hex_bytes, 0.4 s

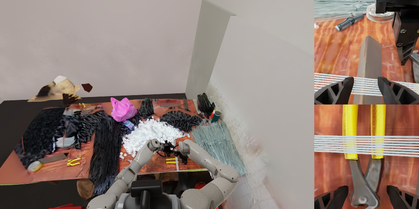R 212 1170 467, 1 100 0, -7 0 100, 49. L 144 1152 547, 79 61 11, 11 4 -99, 30. Camera 1189, -1 72 70, 100 1 0

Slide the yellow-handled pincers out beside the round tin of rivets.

7F680E7EC7FB7FF808FFF8077FE7FF800800800A51
